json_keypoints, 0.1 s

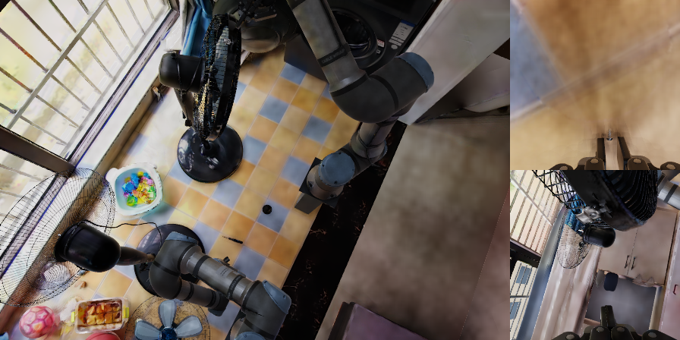R 419 -422 1201, 19 92 -33, -96 10 -27, 0. L 271 195 13, 1 0 -100, 47 88 0, 14. Camera 113 80 1929, 12 -23 -97, -89 -46 0
{"right": {"points": [396.8, -532.5, 1240.9, 429.0, -422.5, 1203.8, 409.5, -420.5, 1198.4]}, "left": {"points": [270.6, 194.8, 133.1, 279.4, 209.9, 13.2, 263.4, 179.8, 13.1]}}

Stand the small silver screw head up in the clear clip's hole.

{"right": {"points": [396.5, -532.3, 1241.0, 428.7, -422.4, 1203.9, 409.5, -420.4, 1198.5]}, "left": {"points": [269.9, 194.0, 134.1, 278.8, 209.2, 14.2, 262.6, 178.9, 14.1]}}
